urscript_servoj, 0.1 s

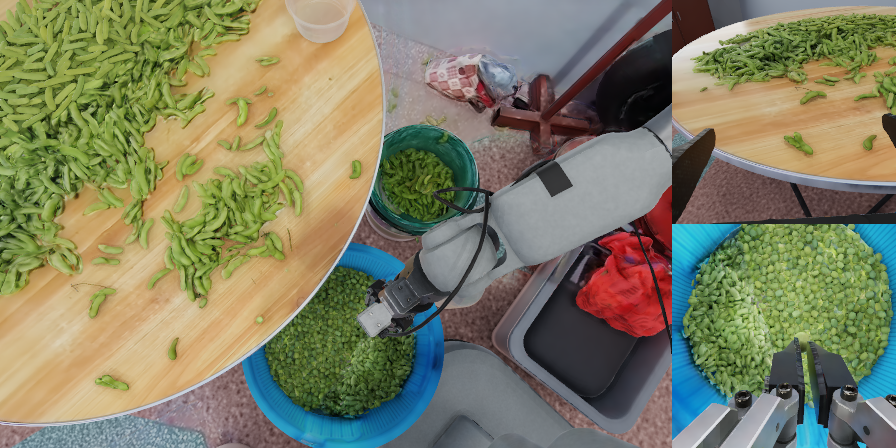R joints 32 35 -95 123 62 -36 -11, 317 -62 693, 7 40 -91, 99 -14 1, 9. L joints 99 -64 -72 -133 -39 32 25, 418 351 906, 93 -21 -29, -22 -98 0, 100. Camera 356 -15 1517, 16 -16 -97, -70 -71 1
servoj([0.5607, 0.6104, -1.6563, 2.1399, 1.0765, -0.6275, -0.1977]) # right
rq_move(232) # right
servoj([1.7296, -1.1194, -1.2553, -2.3206, -0.6720, 0.5574, 0.4388]) # left
rq_move(0) # left

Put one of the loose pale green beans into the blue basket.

servoj([0.4199, 0.7183, -1.6965, 2.0533, 1.0315, -0.5660, -0.1081]) # right
rq_move(238) # right
